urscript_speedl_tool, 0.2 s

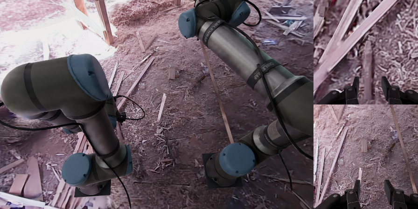R 159 589 705, -7 97 25, 99 11 -13, 47. L -252 1001 443, 1 100 -3, 94 0 35, 45. Camera 1114, -1 87 50, 100 2 0

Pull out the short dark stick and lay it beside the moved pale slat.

speedl(in_tool([0.050, -0.347, 0.355, -0.03, -0.32, 0.28]), a=5) # right
rq_move(120) # right
speedl(in_tool([0.000, 0.000, 0.000, 0.00, 0.00, 0.00]), a=5) # left
rq_move(124) # left
